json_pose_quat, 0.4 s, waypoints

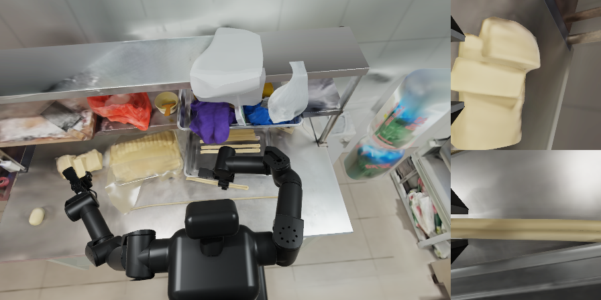R 421 -59 25, 15 -4 -99, 96 -25 15, 27. L 496 701 73, 72 44 -53, 52 -85 0, 63. Camera -159 -40 1373, 51 -2 -86, -6 -100 -1
{"right": {"position": [0.421, -0.059, 0.025], "rotation": [0.061, 0.790, 0.608, 0.046], "gripper": 0.027}, "left": {"position": [0.496, 0.701, 0.073], "rotation": [0.133, -0.843, -0.236, -0.465], "gripper": 0.063}}

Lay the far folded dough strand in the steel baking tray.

{"right": {"position": [0.424, -0.061, 0.016], "rotation": [0.065, 0.789, 0.609, 0.046]}, "left": {"rotation": [0.133, -0.843, -0.237, -0.465]}}
